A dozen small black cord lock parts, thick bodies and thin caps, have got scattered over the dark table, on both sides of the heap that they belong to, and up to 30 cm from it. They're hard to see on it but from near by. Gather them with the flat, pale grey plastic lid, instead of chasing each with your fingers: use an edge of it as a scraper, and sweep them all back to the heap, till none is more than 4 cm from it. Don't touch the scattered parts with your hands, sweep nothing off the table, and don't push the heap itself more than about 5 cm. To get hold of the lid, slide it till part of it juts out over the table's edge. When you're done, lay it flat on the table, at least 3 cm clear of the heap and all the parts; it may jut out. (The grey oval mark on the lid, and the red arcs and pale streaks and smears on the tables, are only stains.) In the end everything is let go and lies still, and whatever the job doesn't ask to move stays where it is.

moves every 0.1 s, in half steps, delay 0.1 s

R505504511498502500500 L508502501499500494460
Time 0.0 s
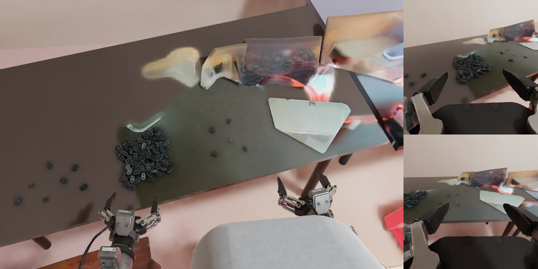C559 R561735371478525594597501523102e596715210 L459743360507531595600499493101e435709199

R508506521496502500500 L518506504497502488460
R518510544492504499500e535524552 L535510507496504478460
R526516559488506499500e543530570 L547514509493504471466
R526516567488504497500 L553518509491506467478
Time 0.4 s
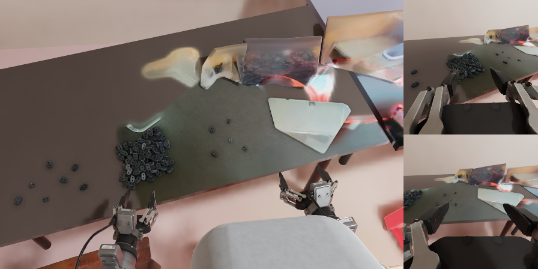C559 R564738376480530593598502520102e598718216 L464744360512533594599487492056e436711200

R524516569488506499500 L555516511493506465488
R527514571488506499500 L553518511493504465500
R529514571488506499500e522528585 L557518510492504463500
R531514571488508499500e528520587 L559518510492506463500
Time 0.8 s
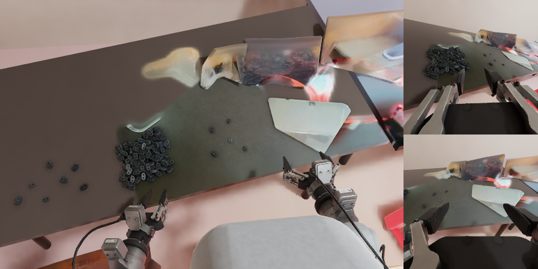C559 R570742391484540590599504516102e601726233 L477748362525533591591459490039e442716204

R527516569488506497500 L559518512493506465500
R524518569488506499500 L559520512493506465500
R529518569488506499500 L561522510491506465500e505520527
R527518569488506499500e522502588 L561522510491504465500e499518528
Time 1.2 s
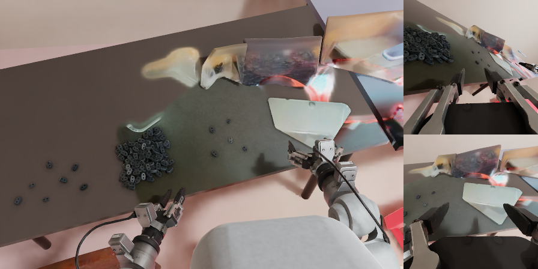C559 R574746402488548587599503512102e604729248 L487751364536530588579439489039e446720207

R527518569486506499500e551486593 L563522512491504467500
R529518569486506497500 L565522510493506467500
R529518569486506497500 L565522510493506467500
R527520569486506497500e561456596 L563526510493504469500e501518532
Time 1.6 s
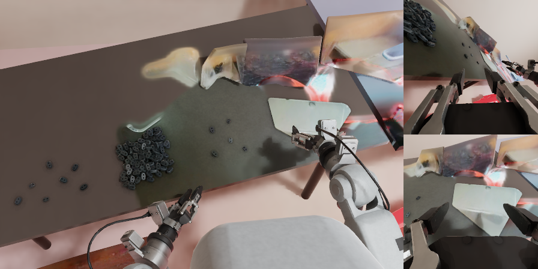C559 R580750417492557582600505506102e613725268 L501755367547524585559420490039e449724213

R531520569486506497500 L565524510493504469500e493516535
R531520569486506497500 L566526508493506471500
R532520567486506497500 L565524510493504471500
R533518570486506497500 L565524510493504473500e508518537
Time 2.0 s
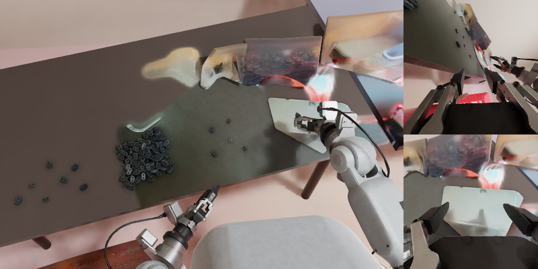C559 R584754428496564577600504502102e620718284 L512758368552518583542410493039e450727219

R533520570486506497500 L566524508495504473500e498516542
R535520570486508497500 L566524508495506473500
R536520568486508497500 L567528509493506473500
R526510543492504497500 L542518506496502483500e495510534
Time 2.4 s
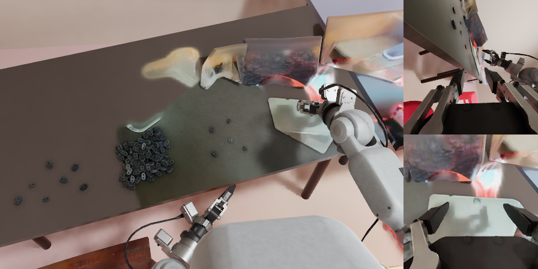C559 R590759443500572569600503497102e622709301 L527762371558509581521402496039e452730226

R525508537492504497500 L536516505497502486500e483508534
R520514538490504499500e497460550 L538516504497504486500
R522508542492506497500 L544516504495504485500
R516504526 L526510502497502492500e490504525
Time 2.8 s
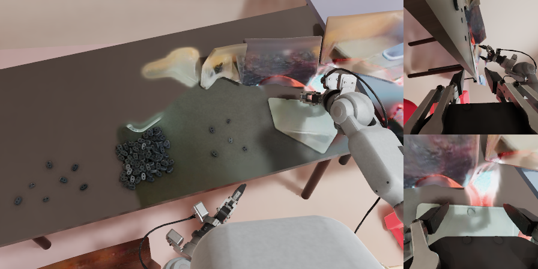C559 R594760450503576565600502494102e621702311 L533765372560505580511401498039e453732232

R506508519496502500500e499472528 L520506504499502492500e479504528
R508510521e503464530 L520508502499502492500
R518502524496502498500 L522508500499502492500
R516504518 L518506502499500494500e490502523
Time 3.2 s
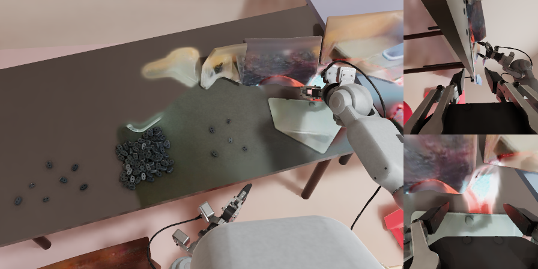C559 R596762454504577563600501493102e620697317 L537766372560502580505400499039e452733236

R506502517496502500500 L516506502499500494500e481502526
R503504514e500468524 L518506500498504496500
R505504515498502500500e504462524 L516506500498502496500
R515502513 L514504503499502494500
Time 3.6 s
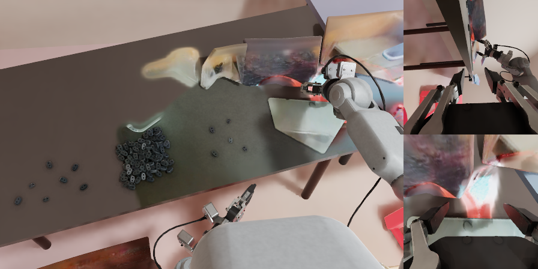C559 R596763457503578562600502492102e619694320 L539767373561501579502400500039e451733239

R513500509 L510504501e486500521
R504500504 L504502500e480498518
R498500502e501488508
R496500502e501488508
